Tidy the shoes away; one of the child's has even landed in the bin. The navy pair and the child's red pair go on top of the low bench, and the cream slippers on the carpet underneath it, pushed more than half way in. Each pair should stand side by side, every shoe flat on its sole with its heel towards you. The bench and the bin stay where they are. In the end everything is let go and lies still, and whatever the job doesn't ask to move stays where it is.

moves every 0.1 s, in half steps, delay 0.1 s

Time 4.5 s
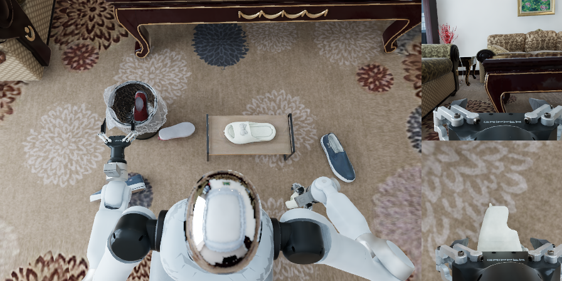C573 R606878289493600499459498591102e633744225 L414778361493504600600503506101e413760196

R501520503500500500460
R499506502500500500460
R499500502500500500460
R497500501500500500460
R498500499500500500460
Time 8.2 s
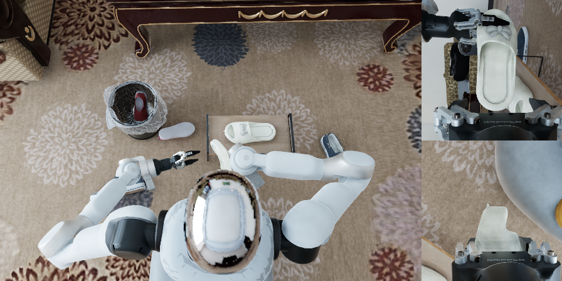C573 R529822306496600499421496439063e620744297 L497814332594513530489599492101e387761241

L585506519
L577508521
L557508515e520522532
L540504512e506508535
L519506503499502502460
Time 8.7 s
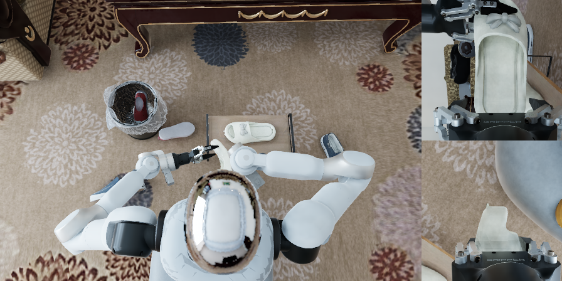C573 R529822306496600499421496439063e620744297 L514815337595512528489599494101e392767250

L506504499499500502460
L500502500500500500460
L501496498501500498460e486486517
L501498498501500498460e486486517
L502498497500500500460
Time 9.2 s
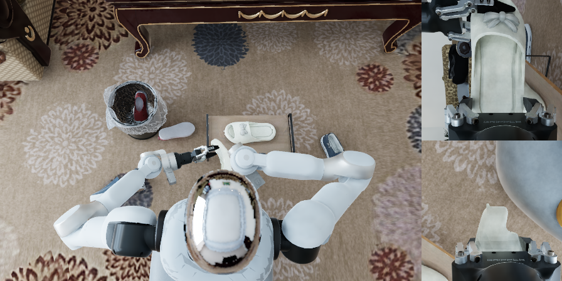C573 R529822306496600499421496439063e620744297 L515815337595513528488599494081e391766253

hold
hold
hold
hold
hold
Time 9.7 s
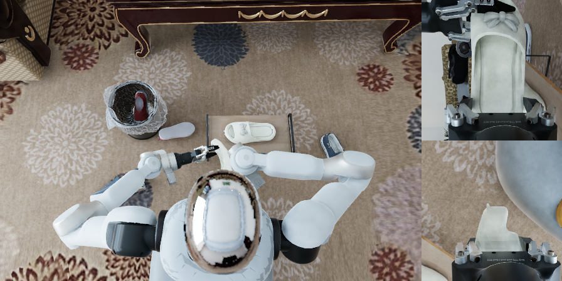C573 R529822306496600499421496439063e620744297 L515815337595513529488599493081e390766253

hold
hold
R499500502500500500539
R499500502500500500539
R502498501500500500535e501468524
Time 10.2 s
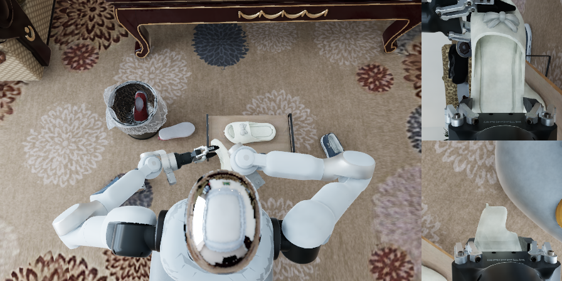C573 R529822306496600499421496439085e620743298 L515815337595512529489599494081e390765254

R502498501500500500516e501458532 L498506499e492490516
R507486504 L496504502e491488518
R504476498 L495502504
R502444501e504430538 L497500505
R502422504e504406545
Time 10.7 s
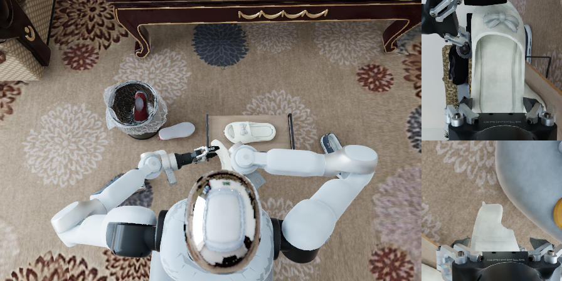C573 R529816305496600498421495439101e621735302 L515815336595513528488599494081e388764256

R505396508 L489512502490502505490
R507384504 L481520504481506511490e479472532
R510414521500512500500 L468526508469506518490e472462539
R517452530496522500500e517410504 L463530509461504523490
R537494550487548501500e534426477 L462526507457500522490
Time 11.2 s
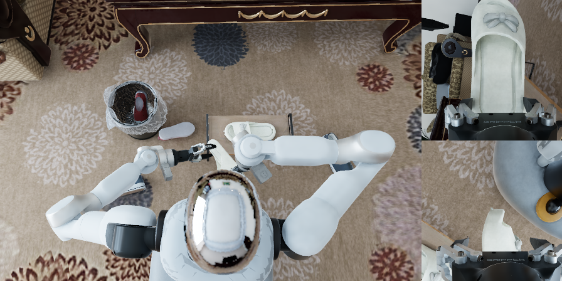C573 R531795307495600495417493444101e624718306 L509822337593530520476593472081e385758261

R556518572482568502500 L461522506453498522490
R568538579479578503500 L459520497448496521490e479458539
R566542583478580505500 L458522492445492522490e482460539
R567544584477582506500e528482461 L458528473438486519490
R568544589480584506500e522482469 L463532457433482516490
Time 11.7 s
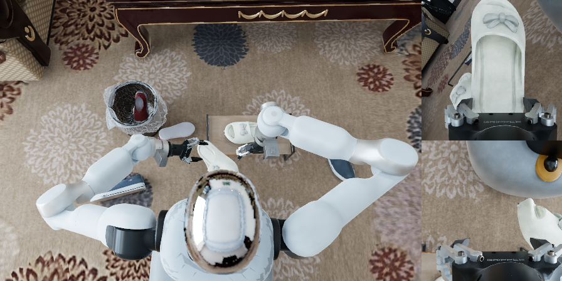C573 R545803325483597481402484507101e632712296 L499828336584553505466561428081e381751268

R576542592481584504500 L471540445430476519490
R575542591481582507500 L475542443431472522490
R577546590482582505500 L484544440436470525490
R578546593482584505500 L489550443442468531490
R580546594482584505500 L503556452452476538490
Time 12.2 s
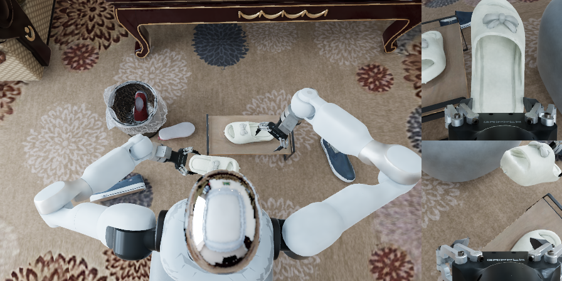C573 R562813345463591481433488573101e636714290 L492841322571570490485500401081e383752272

R583546596483582504500 L513564461460482543490
R577544590486576503500 L516578475469484549490e563564543
R572542584488570504500e495530497 L514594478472488554490e581570555
R558532566492554502500e497526498 L515570488483486537490
R545526553496540500500 L516540498494484520490
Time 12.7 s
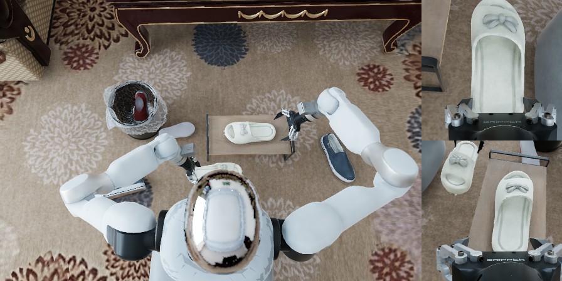C573 R578824362449586494488500599101e635720289 L495860315541588477507471404081e393760282

R524510537499520497500 L512524496499480513490
R515502521503506495500 L517516492502480511490e495406618
R508498517505502496500 L508518488508480510490e496446564
R508496517505504496500 L505524477510482507490
R508496517502504497500 L505536474503490502490
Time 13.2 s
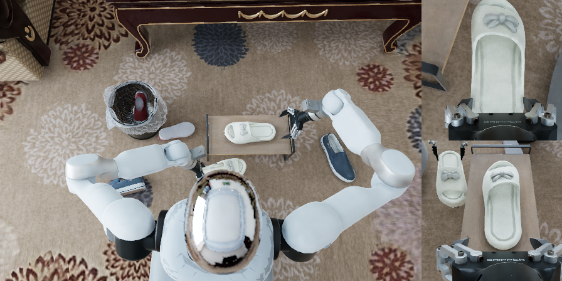C573 R580826364449586497495501600101e635722289 L501865316539592490528478407081e396754296

R509496515 L502546482
R507498512 L496532500e512498518
R503500507 L493514496e504490517
R502500504 L494504498
hold
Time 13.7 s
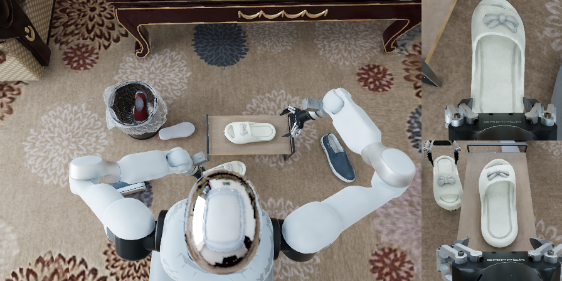C573 R581825366450587498497500600101e635721289 L501870314539591490529477407081e397756295

L497502498
L497502498
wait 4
R489516502 L506504506500490500490
R479534503 L514508511500480500490
R462564499500500500500 L526514515500466500490
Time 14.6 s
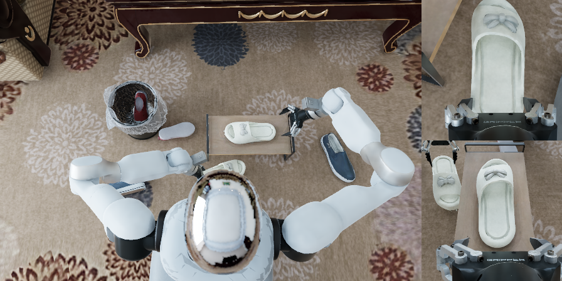C573 R578828368450586499497500600101e633723291 L502872316539592493536478409081e398758294

R456584498 L537516519500454500490e521536483
R453586491 L543514518499448502490e527540480
R459580493 L544512517502446504490
R473560494 L548508514505440503490
R482542495 L550504515505436503490e556564458
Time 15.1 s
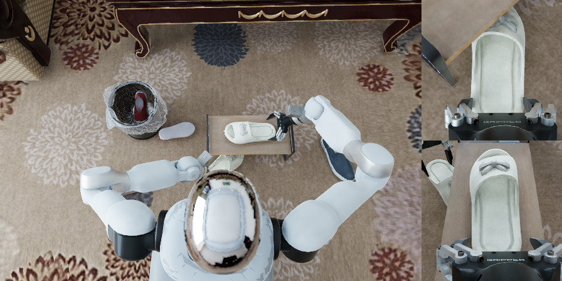C573 R567847367450586499497500600101e627732297 L511875323534593515576483437081e407770286

R495520497501500498460e492520497 L547504530506432502490e572562466
R499508497501498498460e500512493 L542508546508428505490
R499500497499500502460 L528516549505438503490
R500500496499500502460 L523520548503454499490
R500500496500500500460 L503524550503466502490
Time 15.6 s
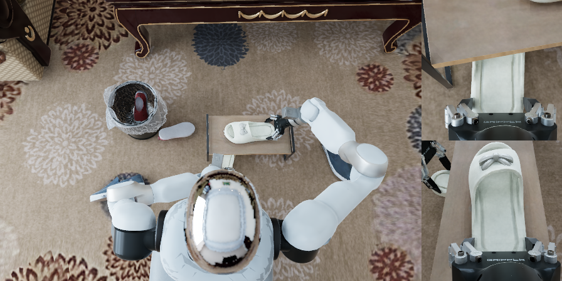C573 R567849368450587499497499600078e625735297 L520878334517592536598487487081e424783278

R500500496500500500460 L505522537502474501490
L505528522500482500490
L502532516500488500490
L498520506502494501514
L499508502502498501514
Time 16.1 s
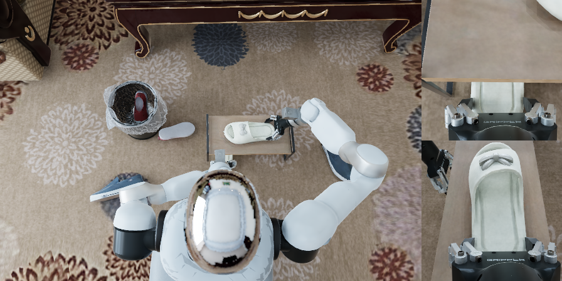C573 R567849367450587499497499600078e625735297 L521883341511591539599487501081e433786277

L498502499500500500512
L499500497
hold
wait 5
R500478500 L497482493497506501500
R500456500 L495464485494510501500
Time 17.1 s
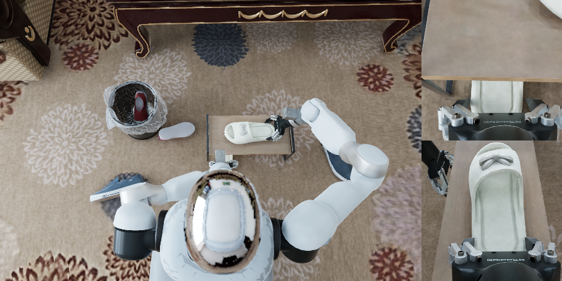C573 R567848366450587499497500600078e627733295 L521882339511592538599488500093e432786277

R498432499 L495430475490516501500
R493420496 L496406469486522500500
R500444455501506506490 L485406469487520494507
R505472418499512509490 L473420464488516490507
R515502374496516509490 L432450465496534495505
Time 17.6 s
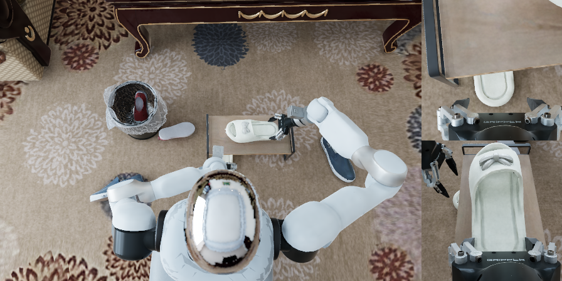C573 R570835358448586502503499600078e635726284 L516864330518595524598485485099e418779279

R511506362496516509490e548476381 L410468473508552498500
R513516351495518508490e540474383 L403478502527560503500
R510522359496522509490 L426478526537566502500e396390535
R512536360495526508490 L439474539534570503500e417386551
R515548359492528505490 L439470554532570506500
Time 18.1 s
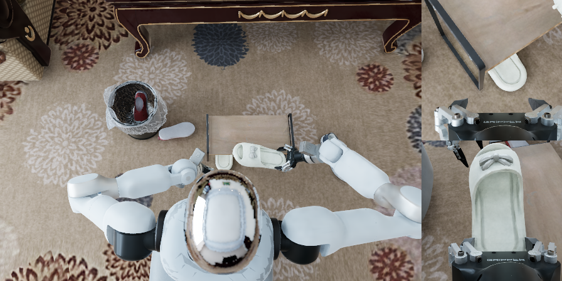C573 R576841324444582512524502597078e645718260 L498857332534589529573494432099e393758283

R515566367488534500490 L444462561527568510500
R515578377486542496490 L444458561520566513500
R511594398484556492490 L441446569516564520500
R508602414483566489490 L439440572514564526500
R477592461487570491490 L439424575514564533500
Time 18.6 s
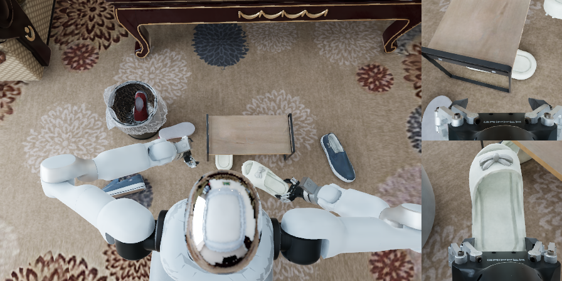C573 R582862298459587527566508575078e645720252 L485844346539590521518515403099e384734294

R457580501490574493490e477596499 L433416574513564539500
R424556551498574496490e462618499 L433406574512562544500
R411544576502574497490 L434404572515560548500
R392524597509562497490 L430402571516560546500
R394514605512554493490 L423406567514562545500
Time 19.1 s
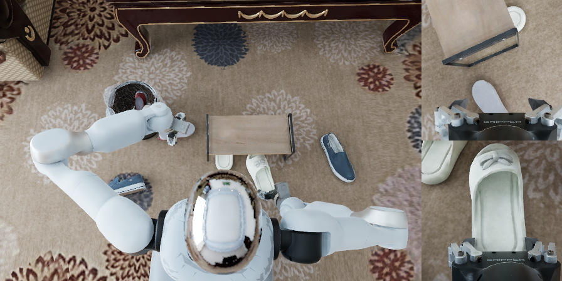C573 R566877310490589543599503517078e635746254 L467822363511598515454519413099e386714305

R414514599512536496490 L409420575513564542500
R432516594512518496490e426584519 L405434577514568538500
R476518589508508495490e449550520 L393466581514566530500
R487512587 L387494582511564524500
R504510572 L380520579507560519500e475514469
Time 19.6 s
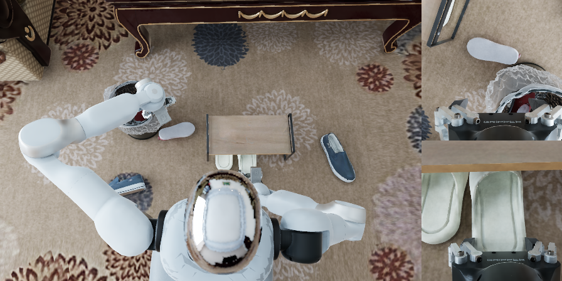C573 R552882332500587550600500500078e619767260 L444809382494596528408506462099e386702306

R499506561 L381530578506558516500e479522474
R495516537 L394536565502548511500
R499524528 L407534552499542509500
R499516516500500500514 L433524538500528507500
R501504510500500500514 L452518523500516504500
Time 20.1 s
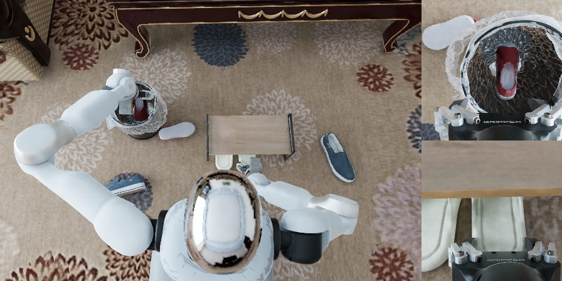C573 R552885340501586550600500499079e615769264 L421816398499594533400497506099e383703302

R498498506500500500512 L477510509499508502500
R497498505e496504495 L489504502e511474512
R497496505 Le510474511
R496498502
hold
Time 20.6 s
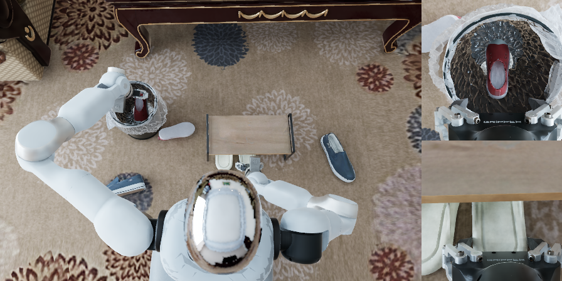C573 R552885341501586550600500499091e614769264 L418817399499595532401496509099e384701304

hold
hold
hold
hold
hold
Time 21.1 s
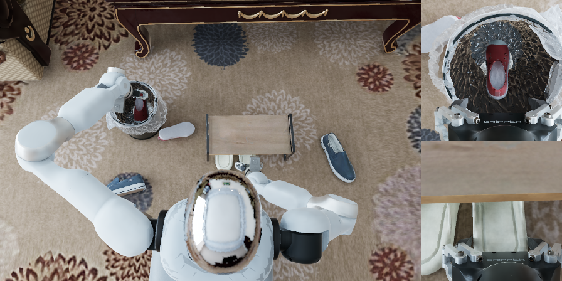C573 R551885341501586550600500499091e614769264 L418817399499595532401496509100e384702304

hold
L500518507500502500487
L499536516502502501487
L495568523501504503490
L493588529e546526551
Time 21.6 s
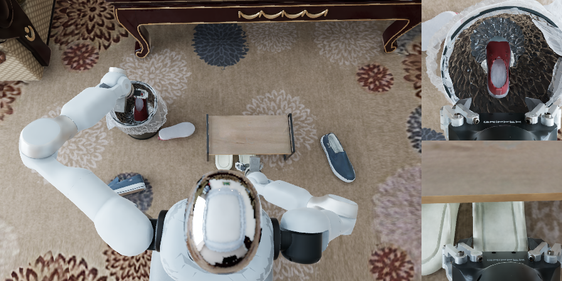C573 R551885341501586550600500499091e614769264 L419823403500594533401496511088e388705308

L489600531e556536557
L487602532
L487596527
L488586526
L490562520
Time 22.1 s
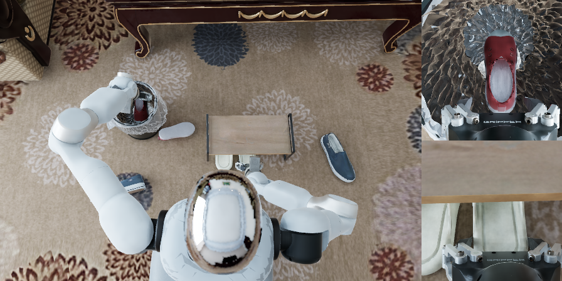C573 R551885341501586550600500499091e614769264 L419847411500594533401496512087e400714319

L489544514
L493522507501502503460
L496508502501502503460
L498502499500500500460
L499502497500500500460
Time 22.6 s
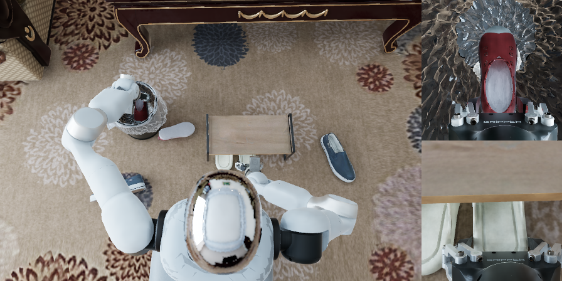C573 R551885341501586550600500499091e614769264 L417852413499594533401495512061e405720322

L499502497500500500460e506492506
L498502499500500500460e506492506
hold
hold
hold
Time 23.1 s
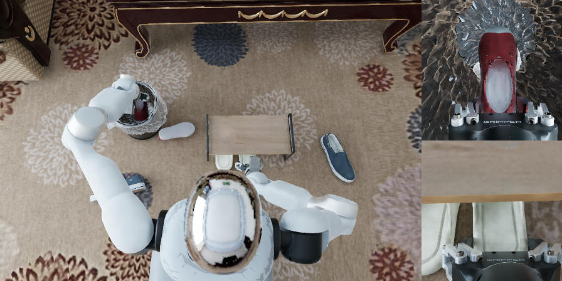C573 R551885341501586550600500499091e616769263 L417852413499594533401495512061e403717321

R499482490 L496484483
R500466481 L492468471
R501438462 L491430466
R499416450 L495400468
R501408451498498503510 L502372482
R507408457496496507510e553448463 L507360493
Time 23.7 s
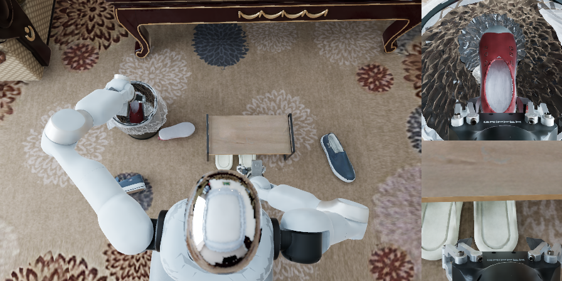C573 R552869331501587550600500500093e624761258 L415835404498595532401494512061e394706314

R551424476492494505508e563426465 L508352503
R585440486489492502500 L507352507
R620460502489490495500 L506350509e482426465
R629478507488488492500 L508350510e499408473
R638490511489490491500 L505366503503496499490
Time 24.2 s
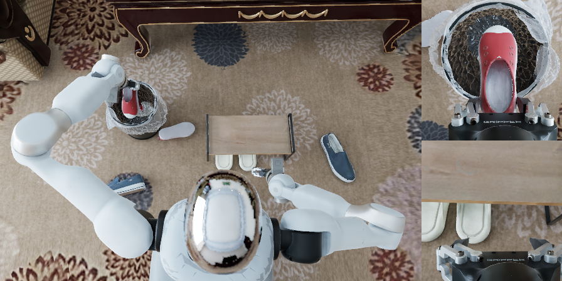C573 R573857327496592540600500509100e638741253 L416798404500595532401495512061e387688305

R646496513488492490500 L508380498503492499490
R646500518488492490500 L529420485500476493490
R648498525490490489500e515452488 L541452477497462486490
R647496526492490490500e511462490 L554486464491456480490e527456503
R648498525492492490500 L558494466490452479490e526462507
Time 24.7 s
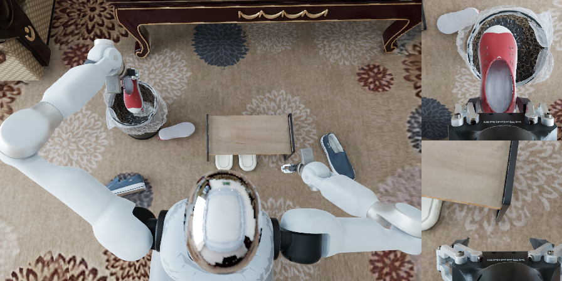C573 R608856331499595530598494520100e644726251 L424781400501595530401506486061e390673301

R650498530492494490500 L563506462488444478490
R649494535494494491500 L575520458490438472490
R651490536497494491500 L586532451489434469490
R650490533497496491500 L591540447489432469490
R637490527494498491500 L592546445488430471490
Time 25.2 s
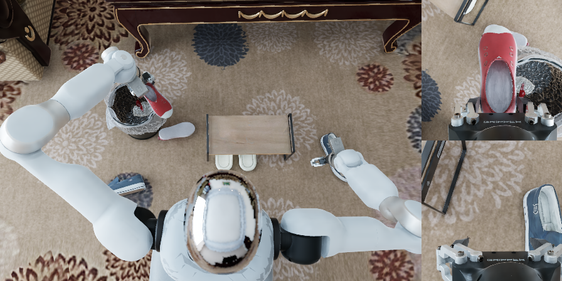C573 R642855338504597525595489528100e645722253 L443787389510597524431524432061e393672304

R622490524494498491500 L594548444491428470490e483548508
R591492521497498493500 L595550445492428471490e478562508
R570494514496500495500 L598552440491428470490
R533498507 L596550443493432474490
R511498505 L589550443494436477490
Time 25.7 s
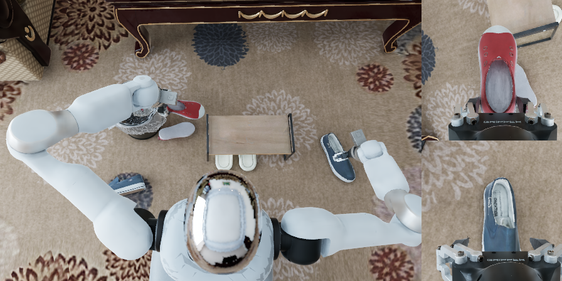C573 R663854343508597521594485531100e644724257 L466800377517595528497528404061e391684307

L580544447495444478490
L569538452496450481490
L560534458495452485490e534514539
L555538455494454487490e531536537
L562540452498448484490
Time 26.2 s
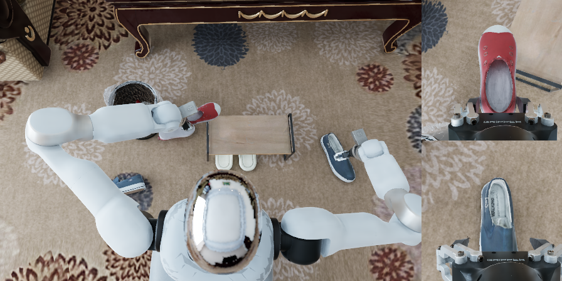C573 R663854342508598521594486531101e644724257 L483810367518592534549522415061e396696316

L570540450499444483490
Re503488507 L579546437498438482490e568574553
Re502488508 L582548436500432481490e586590555
R507496500 L578550434502434482490
R504496500 L573550435502436482490
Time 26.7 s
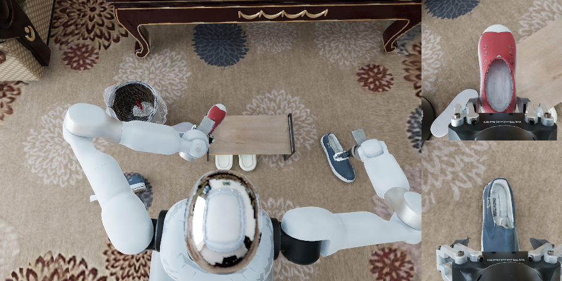C573 R662854343508598520594486531101e644723258 L501821354509589545591511461061e412717326

L566546445504442483490
L560546451507446485490
L541552484511464490490
L525560509513480494490e561538501
L501554532508490498490e533512505
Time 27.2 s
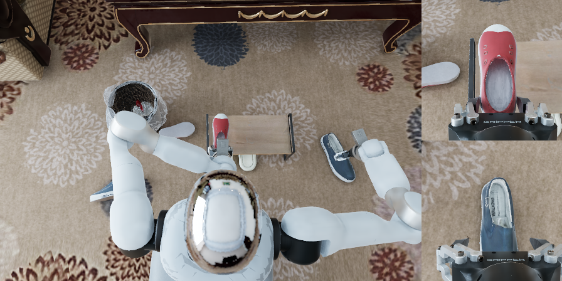C573 R663854342508598520594486531101e644723258 L514834347499584555600499502061e432738329

L499544535
L493522526
L492508509
L496502500
L496500500
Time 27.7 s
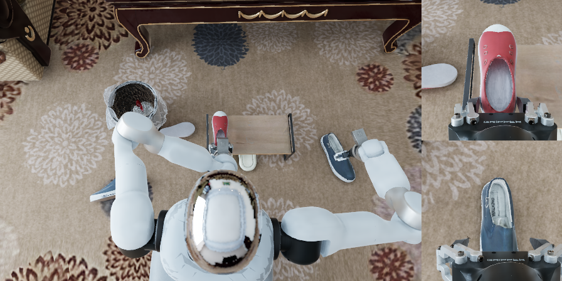C573 R663854342508598520594486531101e644723258 L514839352500583555600499502061e435739329

hold
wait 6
R502516504 L498514499
R503530509 L497528498
R503554514 L497540498
R504570519 L498544496
